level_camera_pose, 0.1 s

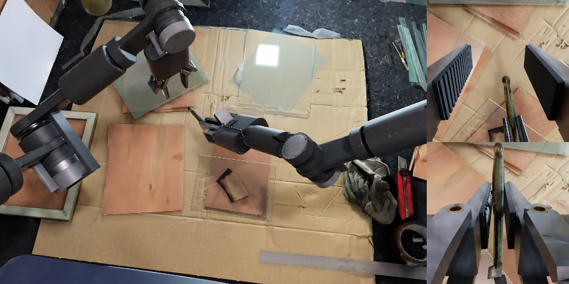R -15 852 464, -47 71 53, 75 0 66, 10. L -92 810 539, 0 99 14, 84 -8 53, 45. Camera 975, 0 90 44, 100 0 0
R496713366453571553575500566010 L477703385500599514584492553045

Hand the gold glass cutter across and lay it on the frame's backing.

R496713366453571553575500566000 L478702384499599511582494557046
